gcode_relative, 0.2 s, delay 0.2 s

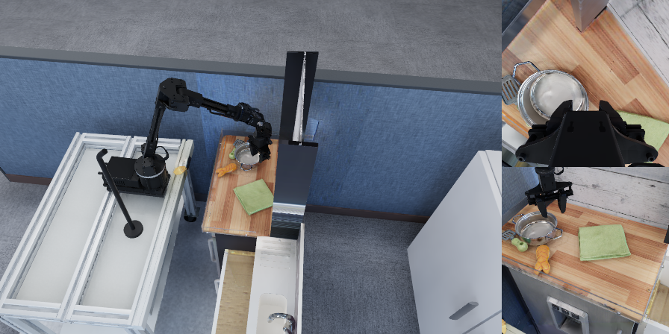R 328 120 63, 0 0 -100, 74 -67 0, 32. Camera 404 -693 1028, -8 62 -78, 99 13 0

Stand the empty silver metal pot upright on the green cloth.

G91 G1 X-0.4 Y-1.1 Z-12.7 A0.0 B0.4 C-0.1 S27.8
